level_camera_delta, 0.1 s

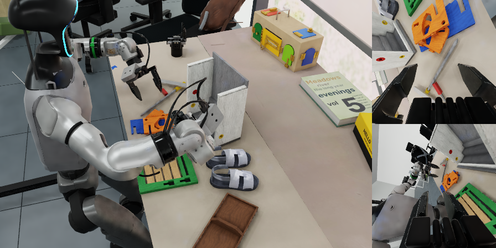R -17 578 670, -29 24 93, 52 85 -6, 28. L -119 706 943, 43 79 -44, -84 53 13, 80. Camera 767, 0 67 75, 100 0 0

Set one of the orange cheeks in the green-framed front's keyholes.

R500498501501500500499 L505502484514519504500
